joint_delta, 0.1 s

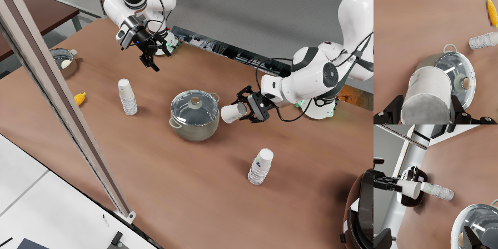R joints 27 -11 1 -133 84 135 -45, 471 -119 392, 17 89 -43, 35 -46 -82, 89. L joints -10 -8 -6 -126 -46 123 25, 503 249 347, 5 -63 -78, -29 -75 59, 62. Camera 1142 422 1090, -51 -33 -80, -53 85 -1

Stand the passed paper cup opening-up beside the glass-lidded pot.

R502574476522637413380500 L469489510435258537658460
